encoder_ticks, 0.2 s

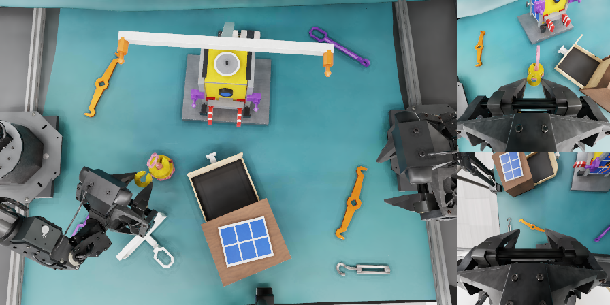R joints 26 -45 45 -4 64 29, -86 -265 214, -13 41 -90, 99 1 -14, 63. L joints -44 6 42 51 67 -136, -67 176 72, 64 -37 -67, -50 -87 0, 33. Camera -150 0 778, 20 -1 -98, -2 -100 0
2342,1542,2559,2004,2778,2380,63,1553,2118,2525,2633,2810,505,33

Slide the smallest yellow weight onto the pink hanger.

2342,1542,2559,2004,2778,2380,63,1566,2124,2505,2643,2809,515,22
